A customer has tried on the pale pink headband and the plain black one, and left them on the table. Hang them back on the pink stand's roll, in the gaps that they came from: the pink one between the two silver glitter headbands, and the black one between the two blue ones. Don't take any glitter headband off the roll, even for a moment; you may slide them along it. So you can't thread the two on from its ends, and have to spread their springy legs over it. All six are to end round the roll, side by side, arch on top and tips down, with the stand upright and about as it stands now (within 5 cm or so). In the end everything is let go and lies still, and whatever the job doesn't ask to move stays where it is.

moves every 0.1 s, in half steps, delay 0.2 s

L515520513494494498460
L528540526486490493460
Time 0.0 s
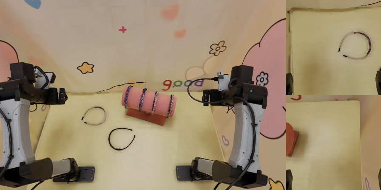C557 R587650341501589545600499500098 L407651341498589546600500503098

L542560537481484491460
L541570545479478491472
L541568543481472491481
L541562543484470493495
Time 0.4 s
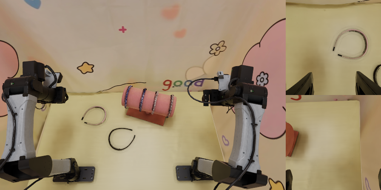C557 R587650341501589545600499500098 L413657345501592539600497505044

L541560541484468493500
L543562541484468493500
L532550530486474495500
L534552528486474497500
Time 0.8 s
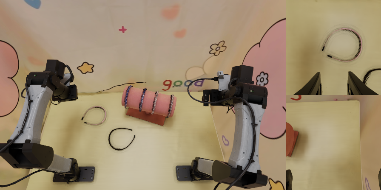C557 R587650341501589545600499500098 L422669352501596529598494517032

L536554526486472497500
L546562529484470497500
L536550524486474497500
L536552524488474497500
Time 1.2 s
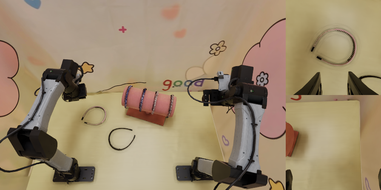C557 R587650341501589545600499500098 L427676356501598522596494526032

L538550525488472497500
L546558529488472497500
L539548523488476499500
L537548523490474499500
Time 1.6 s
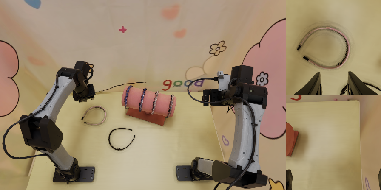C557 R587650341501589545600499500098 L434686360501599514593494536032

L535544522490472499500
L535546522490474499500
L533546518490476499500
L521530509492482499500
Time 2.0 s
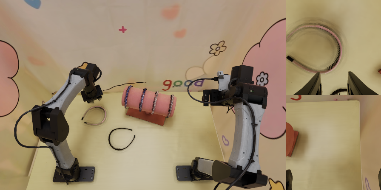C557 R587650341501589545600499500098 L440695363500600508589496546032

L514522505494484500500
L510518505494486500500
L510522503494486500500
L510526501492488499500
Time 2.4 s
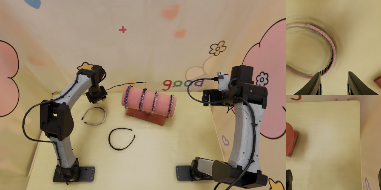C557 R587650341501589545600499500098 L443701365499600505584498554032

L510524499492490499500
L508522497492492499500
L508522495490492499500
L509524493490492499500
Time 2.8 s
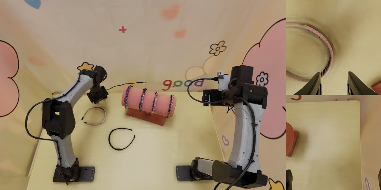C557 R587650341501589545600499500098 L444704366499600504582498558032

L507520492490494499500
L507514492492496499500
L505508490494498500500
L505506490494498500500
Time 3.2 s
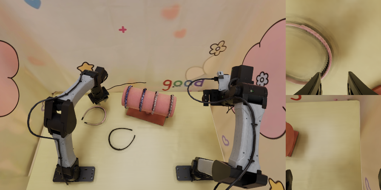C557 R587650341501589545600499500098 L445707367499600502580499560032

L505506488494498500500
L503506488492498499500
L503506488492498501500
L501506488494500502500
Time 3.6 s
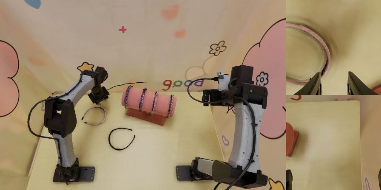C557 R587650341501589545600499500098 L445707367500600503580498560032

L501502492
L500498496
L498498498
hold
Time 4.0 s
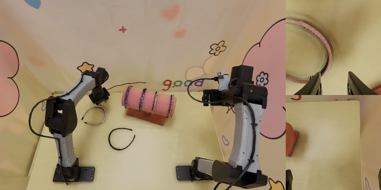C557 R587650341501589545600499500098 L445708366500600500580500560032

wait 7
L500508498
L500520494
L501536490
L503544490
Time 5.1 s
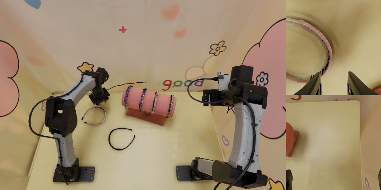C557 R587650341501589545600499500098 L445709365499600499580501560032

L506546498504502498500
L508542507506502498500
L507536511508502499500
L505536510506502498500
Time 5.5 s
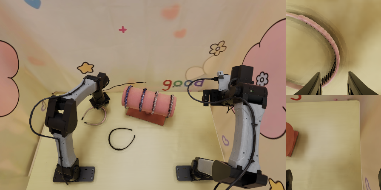C557 R587650341501589545600499500098 L445716362499600496580503560032

L506536506
L506534506
L504534504
L504534502
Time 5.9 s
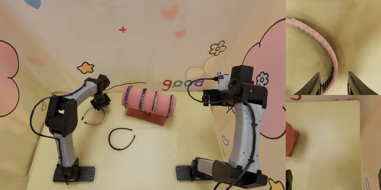C557 R587650341501589545600499500098 L445720363499600499580501560032

L502534500
L502534500
L502530500
L502524500
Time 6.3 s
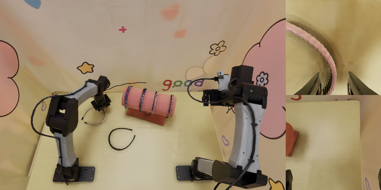C557 R587650341501589545600499500098 L445722363500600500580500560032

L502520500
L502516498498502500468
L502516496498502500468
L502514496498502500486
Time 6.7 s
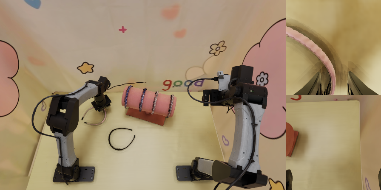C557 R587650341501589545600499500098 L445724364500600500580500560023

L500514496498502500495
L500514496498502500495
L500514496498502500495
L500514494
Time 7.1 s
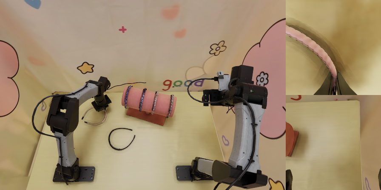C557 R587650341501589545600499500098 L446724364500600500580500560006

L500514494
L500514494
L500514494
L500514494
L500514494
L500512494
L500514494
L500514494
L500512494
L500514494
L500514494
L500512494
L502488494500502494495
L502462494501502488495
L511434491505504480495
L519406489508506474495
L521392489512504473495
L523380490514504473495
L527380488514504473495
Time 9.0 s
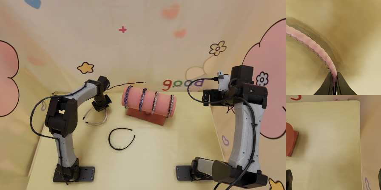C557 R587650341501589545600499500098 L448720362507600500581495558006

L533378486514504471495
L526400494514502477495
L533398490514504477495
L539396487514504475495
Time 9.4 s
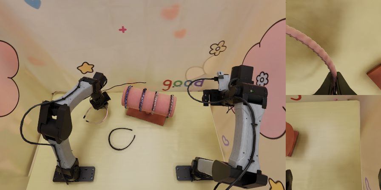C557 R587650341501589545600499500098 L452708360518598504581483556006

L547384481516504471495
L539398487516504475495
L545396485516504475495
L547396481514502473495
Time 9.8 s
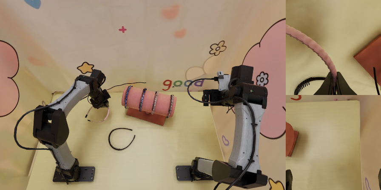C557 R587650341501589545600499500098 L456699358527596506580474554006

L556388476514502469495
L543400481514502475495
R484500495502502498460 L547396481516502473495
R467500488502502496460 L551396479514502471495
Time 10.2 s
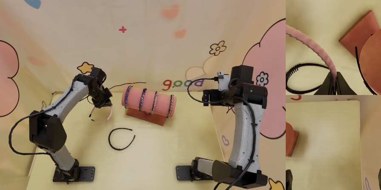C557 R587650341501589545600499500098 L463690355536593508578465551006

R453498483504504494462 L560390472514504467495
R469494486506506496482 L546402479514502473495
R465496482508510495490 L548398479514504471495
R453502481510512495500 L553396480514504469495
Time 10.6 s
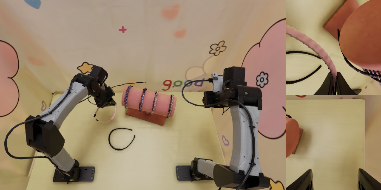C557 R580651339501589545600498503047 L470682352545589509576456549006

R433504475512510495500 L564388474514506465495
R459498485512512497500 L550400477514504469495
R465496484514516497500 L551396481516504467495
R459500481514518497500 L555392484516506465495
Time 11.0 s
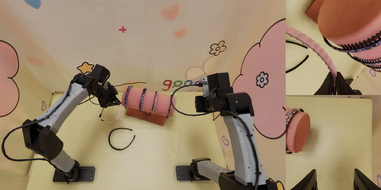C557 R570652335502588548600495505042 L478674348554584509572448546006

R438506472514512497500 L567384482517508463495
R459500479514514499500 L557394486516508467495
R467502478516518499500 L557394488516508465495
R464504472518516499500 L559394488517508463495
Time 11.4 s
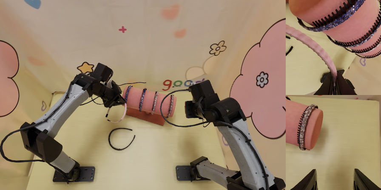C557 R559652330502586552600493506042 L486667346563577508568440543006

R446506462520510499500 L571388487517510461495
R468502472518514499500 L559396488516508465495
R476500476524516502500 L563396492517510463495
R472500476528516502500 L566400496515510461495
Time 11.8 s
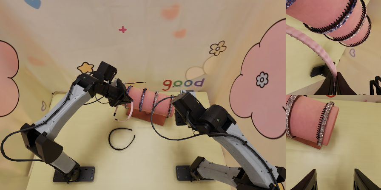C557 R549654324501582557599494508042 L494659344571570507563432538006

R458500469534510502500 L580394497515514459495
R477494482528514502500 L564410500514512465495
R488490497532518504500 L566414504514512465495
R490486505536518504500 L568416507514514465495
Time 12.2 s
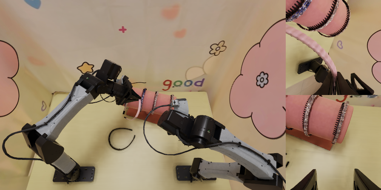C557 R540655318497576565599495509042 L504651342580560505555424533006

R480486501540514505500 L584406506517516459495
R488486505532512502500 L566414504516514465495
R489480513534514506500 L564414504516514465495
R491476515538514509500 L562412508519514463495
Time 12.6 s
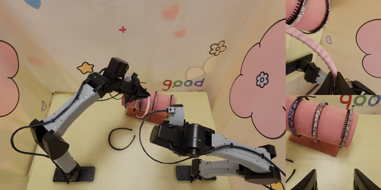C557 R534655316498565576600497505042 L516647343587550501548417528006

R487474513538510509500 L566412508521514463495
R487478513534508506500 L554420504518514467495
R491476515532510506500 L546424503516512469495
R491476515532510506500 L538424503516510471495
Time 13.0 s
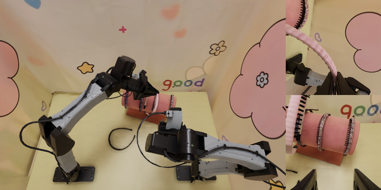C557 R532653316498557582600501502042 L524643345591542499541412524006

R491476513530508504500 L532426502518510471495
R493478514528508504500 L528428500518510473495
R497478512524506504500 L524432500516508475495
R497482510522506501500 L522432499516508477495
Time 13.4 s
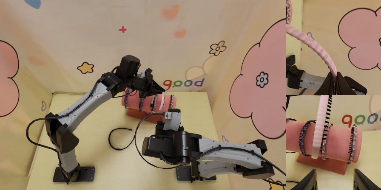C557 R530651318499547588600505499042 L530641346593536496536409521005

R495480510524506502500 L514434497513506481495
R493480512528508502500 L508436495513506483495
R495478512528508502500 L502440494513506483495
R497482510524506502500 L502442494513506485495
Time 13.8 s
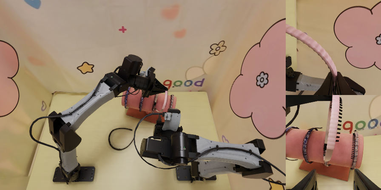C557 R529650319499541591600507497042 L532640347594533496533408519005

R502482506518504499500 L502444494513504485495
R504486504514502499500 L502446494511504485495
R504488504512502497500 L500452494511504487495
R504490502510502497500 L498462494507502490495
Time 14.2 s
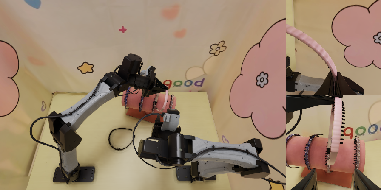C557 R528649320501535594599510496042 L533638347595531495531407518005

R504490502510502495500 L496472494506502494495
R504492502508500497500 L496482496
R504496502504500494500 L496490496
R504498500 L496494498
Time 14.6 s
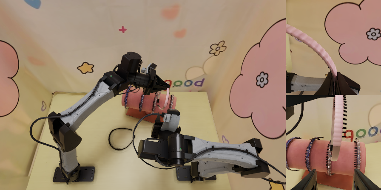C557 R528648320501532595599510495042 L533634346596527495527405514005

R502496500 L496496498
L496496498
L496496498
L496496498
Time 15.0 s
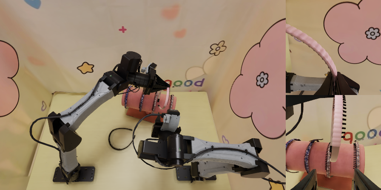C557 R528648320502531595599509495042 L533634346596527495527405514005

L496496498
L496496498
L496496498
hold
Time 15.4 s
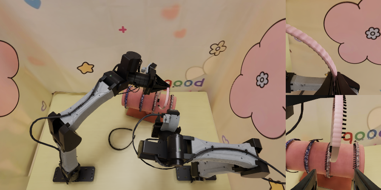C557 R528648320502531595600508496042 L533634346596527495527405514005

hold
hold
hold
hold
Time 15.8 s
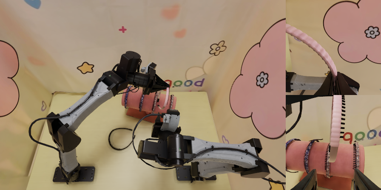C557 R528648320502531595600509496042 L533633346596527495527405513005

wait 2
R500502504502502504492
R499504510503502508492
R501506520505504510495
R502510528509504515500
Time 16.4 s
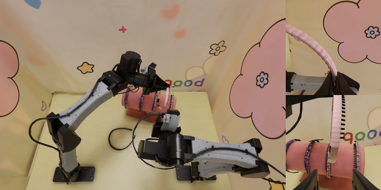C557 R528647320501531595599509496037 L533633346596527495527405513005

R502512534507504513500
R496510534507502509500
R488506529506500506500
R486508525504498506500
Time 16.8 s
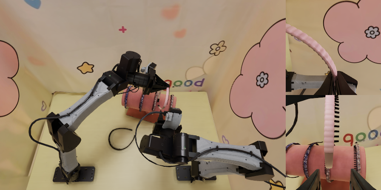C557 R530649324502528596599514494035 L533633346596527495527405513005

R487510521
R489510521
R489510521
R489512517
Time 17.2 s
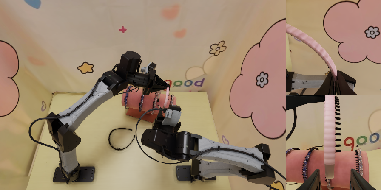C557 R529649328502526597599515494035 L533633346596527495527405513005

R489512511
R492512505
R494512504498498504465
R496512504498498504465
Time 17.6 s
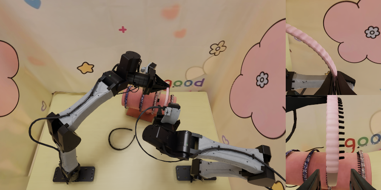C557 R529649329502526597599515494035 L533633346596527495527405513005

R496512504498500504486
R496512504498500502493
R496510502498500502493
R496510502498500502493
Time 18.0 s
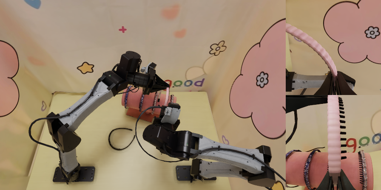C557 R529649329501526597599516494008 L533633346596527495527405513005

R498508502
R498508502
R498506500
R498506500
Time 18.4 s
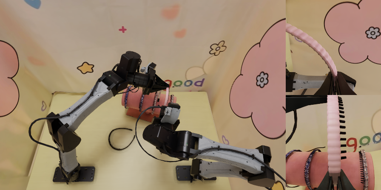C557 R528649330501526597598517494008 L533633346596527495528405512005

R498506500
R498504500
R500504500
R500504500
